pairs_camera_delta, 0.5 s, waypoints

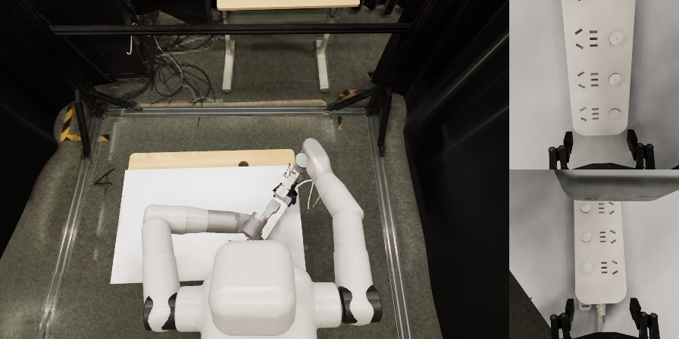R 124 128 1364, -30 71 63, -81 -54 21, 70. L 3 293 1299, 2 39 92, 83 51 -23, 70. Camera 1368, 0 -39 -92

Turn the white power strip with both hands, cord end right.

R: position x=-7 y=+16 z=+11 rotation rx=-0.2 ry=+0.2 rz=-0.8 | L: position x=+7 y=-2 z=+18 rotation rx=+0.2 ry=-0.2 rz=+1.0
